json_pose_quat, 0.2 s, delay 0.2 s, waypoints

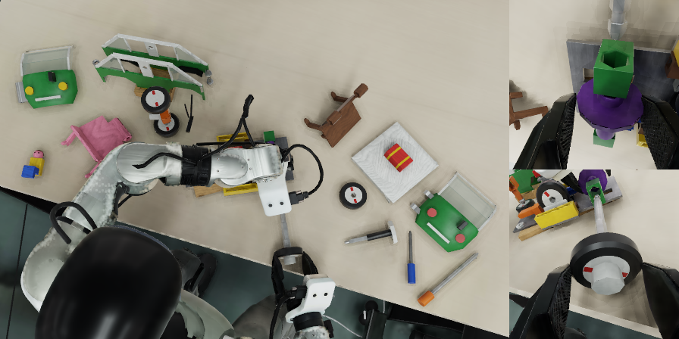R 183 -143 33, 80 54 -26, 44 -83 -35, 51. L 337 -55 41, 32 -3 -95, -49 85 -20, 45. Camera 55 -128 928, 28 11 -95, 36 -93 0
{"right": {"position": [0.183, -0.143, 0.033], "rotation": [0.280, -0.788, -0.087, -0.541], "gripper": 0.051}, "left": {"position": [0.337, -0.055, 0.041], "rotation": [0.152, -0.267, 0.950, -0.060], "gripper": 0.045}}

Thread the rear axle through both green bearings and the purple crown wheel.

{"right": {"position": [0.183, -0.143, 0.032], "rotation": [0.286, -0.787, -0.089, -0.539], "gripper": 0.011}, "left": {"position": [0.337, -0.055, 0.035], "rotation": [0.156, -0.265, 0.949, -0.064], "gripper": 0.000}}
